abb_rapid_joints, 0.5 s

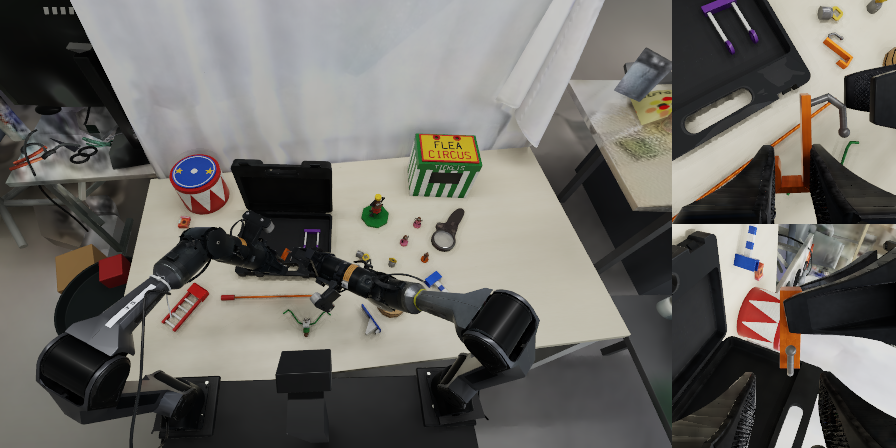R joints 40 90 -36 -17 -35 -94, 276 30 213, 55 79 -26, -8 36 93, 36. L joints -25 82 -59 -24 48 19, 272 93 202, 23 -43 -87, -56 -79 25, 20. Camera -112 -33 950, 54 -3 -84, -5 -100 0
T_ROB_R: MoveAbsJ [40.4,90.2,-36.2,-16.8,-34.7,-94.2], vmax, fine, tool0;
T_ROB_R: g_MoveTo 35.8;
T_ROB_L: MoveAbsJ [-25.0,81.7,-58.8,-23.8,48.2,18.7], vmax, fine, tool0;
T_ROB_L: g_MoveTo 20.3;

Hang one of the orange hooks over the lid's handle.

T_ROB_R: MoveAbsJ [41.9,94.7,-40.2,-12.6,-35.2,-97.5], vmax, fine, tool0;
T_ROB_R: g_MoveTo 35.6;
T_ROB_L: g_MoveTo 9.2;
